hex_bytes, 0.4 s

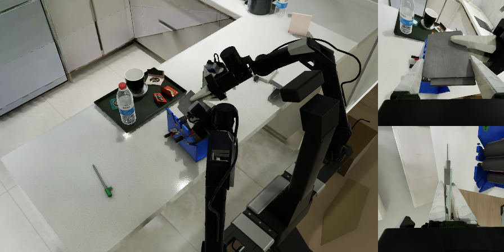R 20 881 895, -85 50 -19, 45 86 25, 11. L 33 884 830, -41 30 86, 70 -50 51, 80. Camera 1148, 0 75 66, 100 0 0

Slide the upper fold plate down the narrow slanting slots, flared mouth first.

7FB8258177FA7FF7FBFFF8168117FE7E681C7EA047
